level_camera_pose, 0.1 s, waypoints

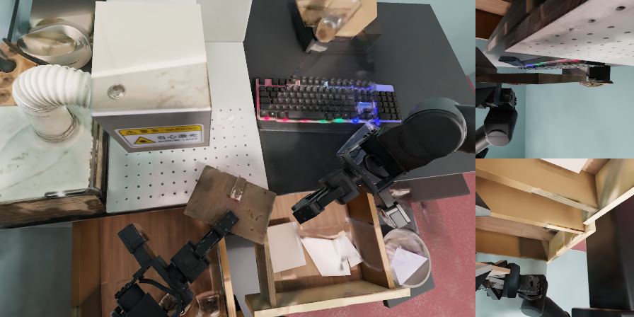R 198 458 28, -74 41 -54, -32 -91 -25, 51. L 45 450 11, 70 0 71, -1 -100 1, 7. Camera 497, 13 95 30, 99 -14 0
R549614257426541446468409475051 L511613253570500571499400501007

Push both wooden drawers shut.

R550615254426543448466409475052 L510613253568500573499400501000
